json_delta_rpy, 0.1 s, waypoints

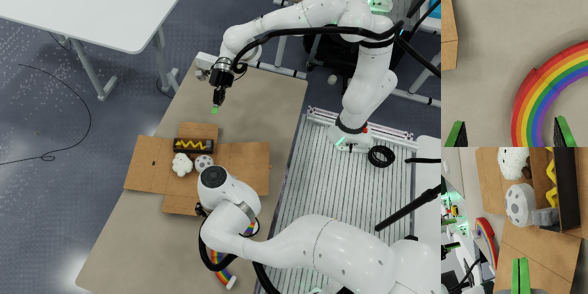R 581 -162 140, 1 88 -47, -1 -47 -88, 0. L 422 264 114, 0 0 -100, -100 -8 0, 70. Camera 305 570 1169, 16 -48 -86, -95 -32 0

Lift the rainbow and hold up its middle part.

{"right": {"position": {"x": 0.1, "y": 0.0, "z": 0.0}}, "left": {"position": {"x": -13.3, "y": 22.0, "z": 0.5}, "rotation": {"roll": 0.2, "pitch": -0.4, "yaw": -5.4}, "grip": 0.75}}
